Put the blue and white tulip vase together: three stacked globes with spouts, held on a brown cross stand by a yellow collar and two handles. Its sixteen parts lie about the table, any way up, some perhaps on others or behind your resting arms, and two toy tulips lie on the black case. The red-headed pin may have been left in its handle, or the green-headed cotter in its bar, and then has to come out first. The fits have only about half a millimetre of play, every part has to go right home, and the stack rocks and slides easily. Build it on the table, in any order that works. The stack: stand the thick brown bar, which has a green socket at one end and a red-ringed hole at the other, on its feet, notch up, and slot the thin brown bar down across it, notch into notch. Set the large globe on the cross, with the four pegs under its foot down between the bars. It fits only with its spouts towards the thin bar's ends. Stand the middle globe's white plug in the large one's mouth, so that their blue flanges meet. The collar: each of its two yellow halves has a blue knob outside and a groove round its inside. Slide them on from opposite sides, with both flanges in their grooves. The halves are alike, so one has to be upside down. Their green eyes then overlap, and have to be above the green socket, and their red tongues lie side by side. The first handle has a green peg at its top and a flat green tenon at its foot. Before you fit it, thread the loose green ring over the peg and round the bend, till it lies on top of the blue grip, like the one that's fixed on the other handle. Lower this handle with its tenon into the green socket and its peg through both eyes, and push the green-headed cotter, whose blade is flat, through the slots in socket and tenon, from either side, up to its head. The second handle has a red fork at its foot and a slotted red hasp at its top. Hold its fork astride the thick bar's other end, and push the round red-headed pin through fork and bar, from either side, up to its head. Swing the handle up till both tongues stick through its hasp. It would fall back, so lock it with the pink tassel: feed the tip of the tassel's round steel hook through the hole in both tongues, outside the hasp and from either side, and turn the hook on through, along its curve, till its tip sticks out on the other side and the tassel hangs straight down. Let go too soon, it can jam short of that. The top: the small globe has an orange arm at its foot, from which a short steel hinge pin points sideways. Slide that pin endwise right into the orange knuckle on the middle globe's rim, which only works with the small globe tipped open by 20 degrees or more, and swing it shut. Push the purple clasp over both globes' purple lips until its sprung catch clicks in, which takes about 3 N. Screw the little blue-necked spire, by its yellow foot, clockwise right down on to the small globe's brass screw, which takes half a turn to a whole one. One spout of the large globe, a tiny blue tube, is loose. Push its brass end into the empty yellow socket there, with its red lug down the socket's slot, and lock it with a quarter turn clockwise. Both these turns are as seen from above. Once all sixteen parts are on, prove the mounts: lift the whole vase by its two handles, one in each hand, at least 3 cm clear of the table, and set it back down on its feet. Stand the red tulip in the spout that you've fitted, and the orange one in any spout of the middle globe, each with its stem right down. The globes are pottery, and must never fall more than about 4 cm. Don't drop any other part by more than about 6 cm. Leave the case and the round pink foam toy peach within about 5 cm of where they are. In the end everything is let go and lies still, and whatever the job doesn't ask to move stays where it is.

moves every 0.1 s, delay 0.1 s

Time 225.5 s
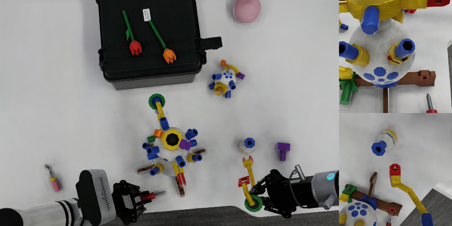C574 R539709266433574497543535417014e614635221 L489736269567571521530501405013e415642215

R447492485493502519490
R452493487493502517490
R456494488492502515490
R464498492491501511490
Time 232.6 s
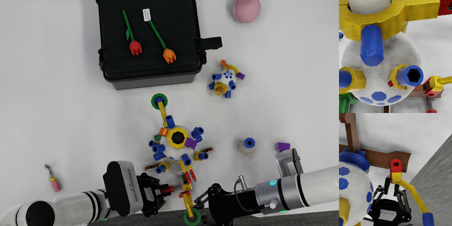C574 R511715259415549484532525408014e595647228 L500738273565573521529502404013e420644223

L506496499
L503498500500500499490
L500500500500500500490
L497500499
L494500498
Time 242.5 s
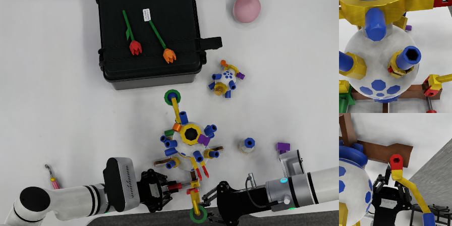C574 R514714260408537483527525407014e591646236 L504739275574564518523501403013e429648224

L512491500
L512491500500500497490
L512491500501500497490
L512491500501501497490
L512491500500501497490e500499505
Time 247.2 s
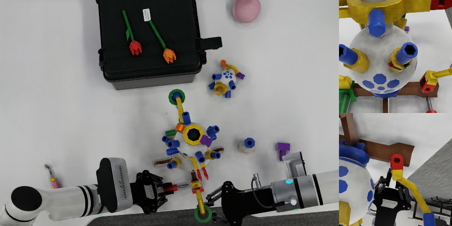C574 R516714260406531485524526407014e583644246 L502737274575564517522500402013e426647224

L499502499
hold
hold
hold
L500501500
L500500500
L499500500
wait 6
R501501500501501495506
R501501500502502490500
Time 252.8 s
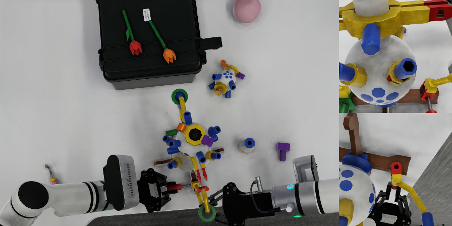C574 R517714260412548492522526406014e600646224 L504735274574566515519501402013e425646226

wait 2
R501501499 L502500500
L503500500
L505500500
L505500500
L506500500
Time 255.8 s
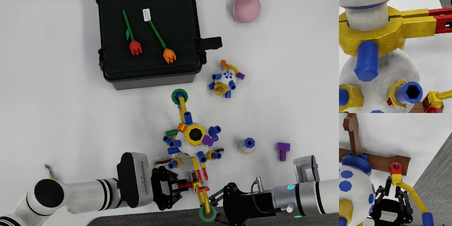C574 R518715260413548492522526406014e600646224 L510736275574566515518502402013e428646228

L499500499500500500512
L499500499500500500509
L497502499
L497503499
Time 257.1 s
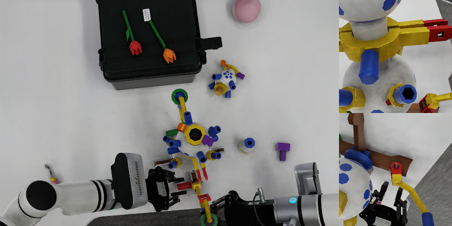C574 R518717257411546498523542412014e599647217 L507732274574565515518501402023e423644227

R501512489515502504490 L485482499
R501511491513502503490 L486481499
R500510493511502503490 L486483499
R499508494509501503490 L490491500
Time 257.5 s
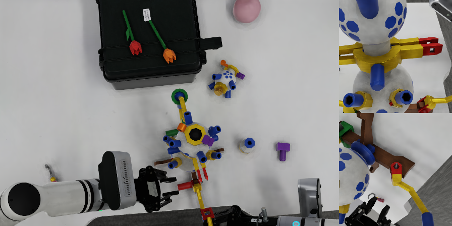C574 R520723253409541509521562424014e595649210 L503723274574565515519501402023e415640226

R499506496507501502490 L494499500
R499503498503500501490 L497502500
L497502500
L497502501
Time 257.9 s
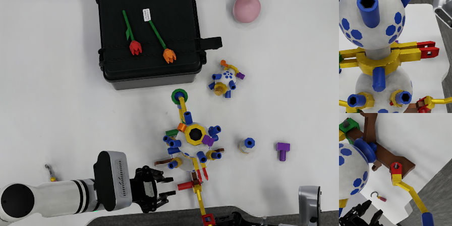C574 R520725252408538513519568429014e592650210 L502722273574565515518502402023e413638226

L497502501
L497502501
L498502501
L498502501
hold
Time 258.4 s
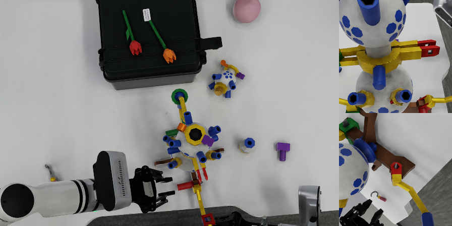C574 R520725252408538513519568429014e592650210 L502722273574566515518501402023e413638226

hold
R500500499500500500514
R500500499500500500512
R500500500500500500509
hold
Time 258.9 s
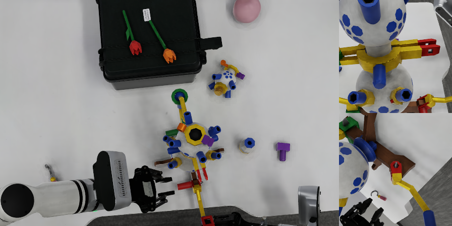C574 R519724252408538512518568429024e592650210 L501722273574566515518502402023e413638226

hold
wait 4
R506499499
R512496498
R519493496
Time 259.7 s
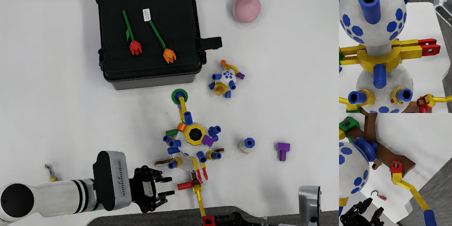C574 R520724252408538512519568429024e593650210 L501722273574566515518502402023e413638226

R523492496
R521493497502500495500
R517495499503499491500
R519494499504497486500
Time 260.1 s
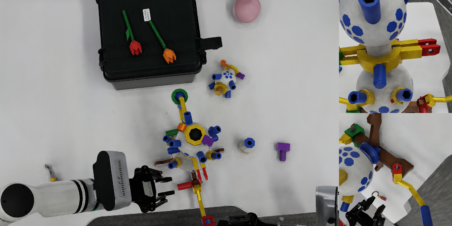C574 R527721251410541513521569430024e598647206 L501722273574566515518502402023e413638226

R524493499505497482500
R529490500507495477500
R532490499507493474500
R531487503508490473500
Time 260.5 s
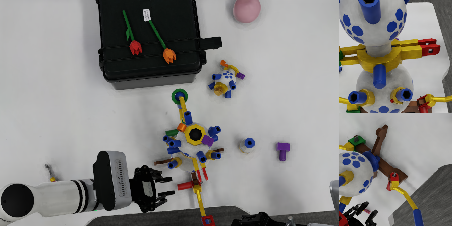C574 R535717252422562512542565436024e606640197 L501722273574566515518502402023e413638226

R528487503507489473500
R520486506507487473500
R515486507507485473500
R508484511507482474518
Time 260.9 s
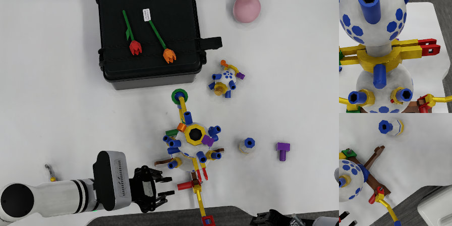C574 R545712253449585509571548449024e614633202 L501722273574566515518502402023e413638226

R503483515507482475518
R493480519509480479511e476520570
R487478521509478482500e466516571
R477479521509479485500
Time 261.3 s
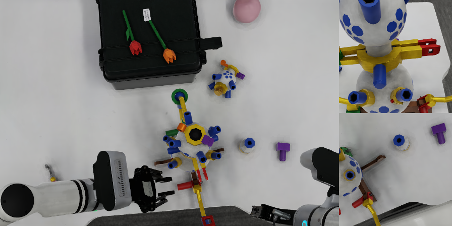C574 R546706258478597509593524473041e608638225 L501722273574566515518502402023e413638226

R470479523510479488500
R461481524510481491500
R457484523509483492500
R456487519507485494500
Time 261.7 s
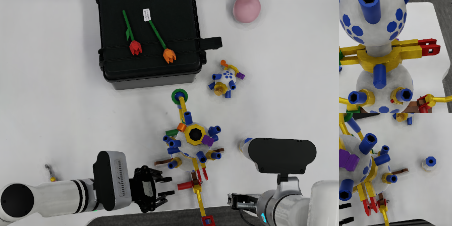C574 R535699266491598518600509501041e590640248 L501722273574566515518502402023e413638226

R459489517506487494500e455481537
R467496515505490495500e465478531
R471499515504491496500
R484507511502495497500
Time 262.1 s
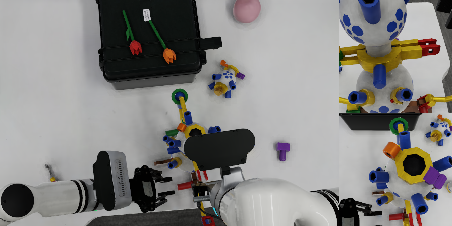C574 R520696272495597525599501517041e573634260 L501722273574566515518502402023e413638226

R491513506
R499510503e502495504
R500503501e502494505
R501499502
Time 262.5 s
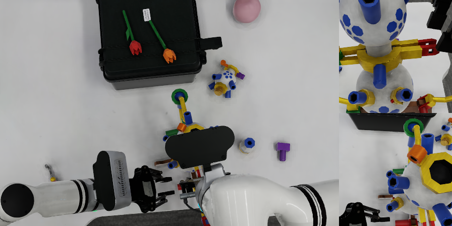C574 R516700274495597525598499520041e570633262 L501722273574566515518502402023e413638226

hold
hold
hold
R501507503
R501513505
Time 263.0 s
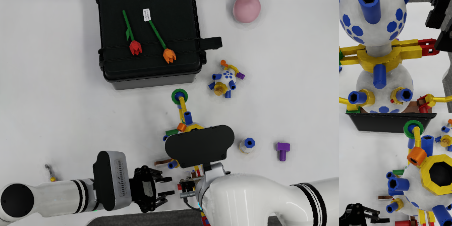C574 R516700275495597526598499521041e570632263 L501722273574566515518502402023e413638226

R502514505
R501513504500500501500
R501512503e506497502
R501510503e504495503
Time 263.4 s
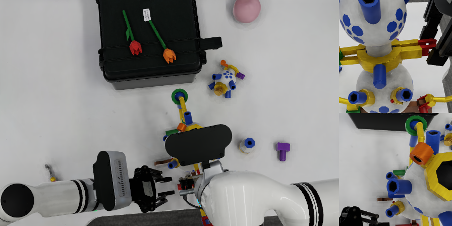C574 R516705276495597525598500521041e572633262 L501722273574566515518502402023e413638226

R501504503500500500483
R501501502500500500483
R501501501500500500489
hold
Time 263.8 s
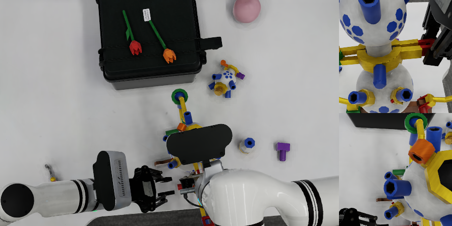C574 R516707277494597525598500521026e573632263 L501722273574566515518502402023e413638226

hold
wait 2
R501500500500500500491
R500500500500500500491
R500500500500500500494
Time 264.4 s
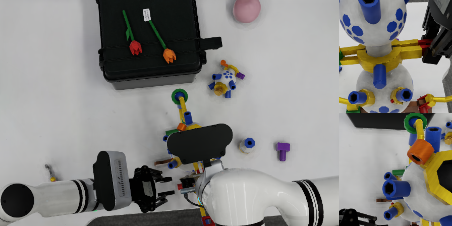C574 R517707277495597525598500520020e573632263 L501722273574566515518502402023e413638226

hold
hold
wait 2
R500500500500500500492
R500500500500500500492
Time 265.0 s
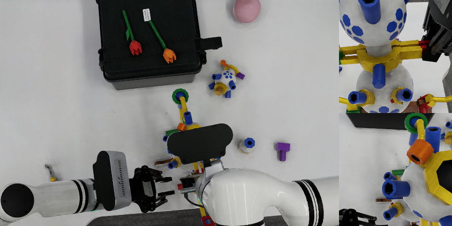C574 R517707277495597525598500520015e573632263 L501722274574566515518502402023e413638226

hold
hold
hold
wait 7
R500500500500500500516 L493500502502503503500
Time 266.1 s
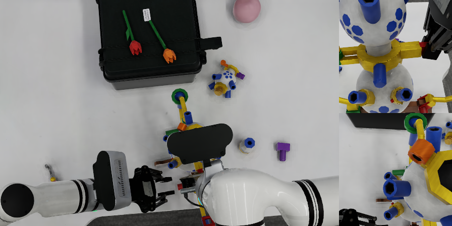C574 R516707277494597525598500520010e573632263 L501722274574566515518502402023e413638226

R500500500500500500516 L486500504504505505500
R500500500500500500511 L477501507506508508500
L471502507507511510500
R500495498 L465501511509514512500
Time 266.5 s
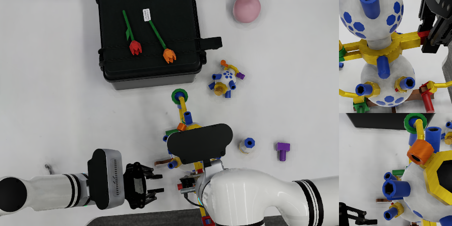C574 R516707277494597525598500520025e573631263 L494723275569571513510509401023e410634229

R500490497e498491507 L462501511509516514500
R499485496e497489509 L460502512509517514500
R500483498 L460502513508518514500
R500482497 L459502513507517514500
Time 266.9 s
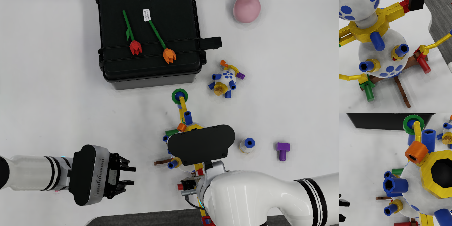C574 R517703275495597525598500520025e572629265 L479723280556582508484521404023e407627236

R500481495 L459500513507518514500e499488512
R500488497 L458501512506518513500e501490511
R500496499 L460501513505518513500
L460501513504518513491
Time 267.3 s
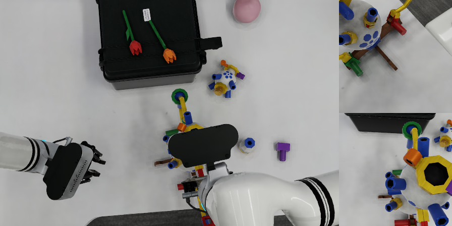C574 R517698274495597525598500520025e571627266 L462724284540591503455523414023e406621241

Re500494504 L460501512503519512491
Re500493505 L459501512502519512494
R499499501 L461501512501519512500
L465501511501517511500
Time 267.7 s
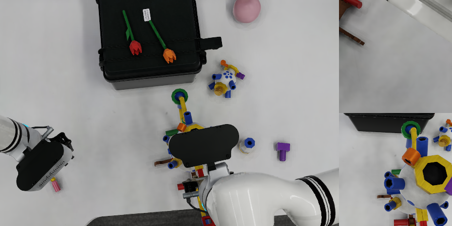C574 R517697274495597525598500520025e571626267 L445724289524597498429516432015e409617248

L469501509500515509500e512501510
L474501507499513507500e511503508
L479501507499511506500
L485500505499508505500
